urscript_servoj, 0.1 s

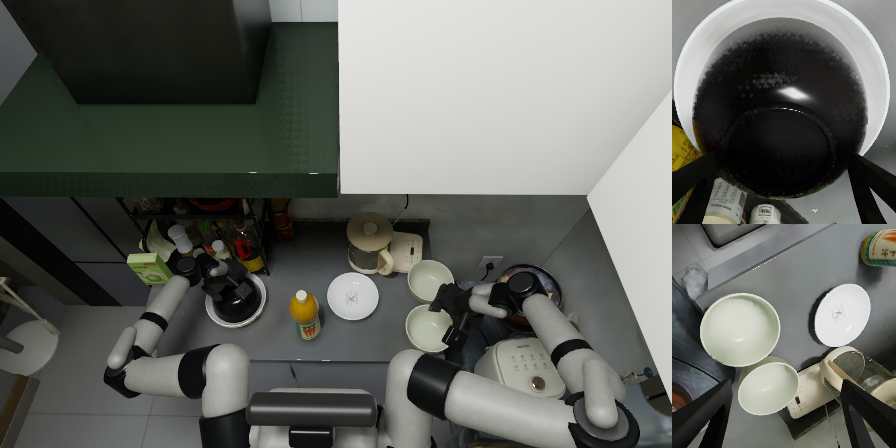R joints -42 116 -44 -130 -26 -54 -29, 279 -287 328, 11 34 -94, 40 85 35, 69. L joints -22 61 -25 -98 -34 -23 -77, 446 316 122, 0 -1 -100, -80 60 -1, 84. Camera -108 -43 1290, 56 2 -83, 1 -100 -2
servoj([-0.7413, 2.0237, -0.7613, -2.2707, -0.4461, -0.9372, -0.5104]) # right
rq_move(61) # right
servoj([-0.3765, 1.0703, -0.4379, -1.7181, -0.5888, -0.4039, -1.3374]) # left
rq_move(17) # left

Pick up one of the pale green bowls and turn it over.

rq_move(59) # right
servoj([-0.4211, 1.1451, -0.4377, -1.8367, -0.4900, -0.3598, -1.3701]) # left
rq_move(21) # left
